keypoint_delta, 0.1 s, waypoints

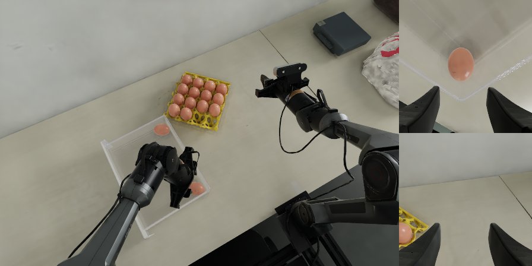R 227 582 441, -23 42 88, 97 1 26, 48. L -36 643 112, 26 97 -5, 22 -1 98, 47. Camera 755, -1 92 39, 100 1 0

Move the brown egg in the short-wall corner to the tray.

R500499501504503499495502498 L505561496499499496501500505
